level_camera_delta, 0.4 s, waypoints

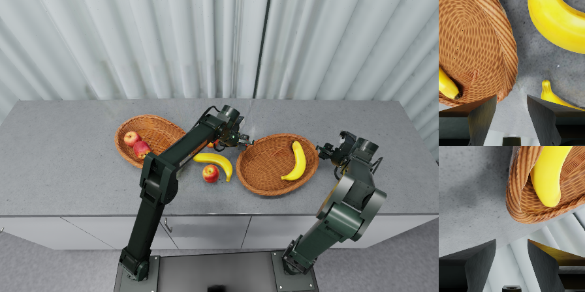R 415 780 508, -5 67 74, -88 -38 28, 38. L 81 787 545, 47 84 25, -83 34 44, 39. Camera 886, 0 82 57, 100 1 0

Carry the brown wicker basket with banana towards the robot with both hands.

R501495496499499501501 L495493498498501500501
